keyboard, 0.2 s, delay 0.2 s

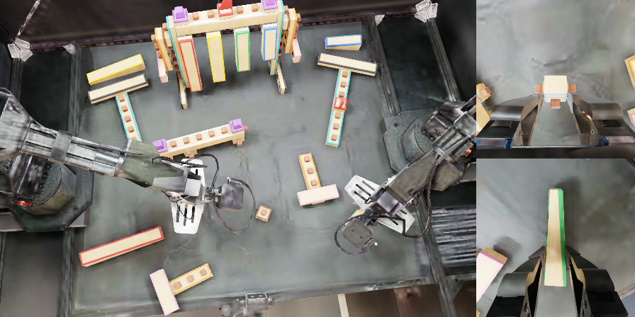R 291 881 169, 0 100 0, 76 0 -65, 24. L -115 829 174, 5 100 2, -5 2 -100, 30. Camera 910, -1 95 32, 100 1 0

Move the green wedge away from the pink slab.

R> x24 L> a7 f10 w6 k1 q2 j13 x30
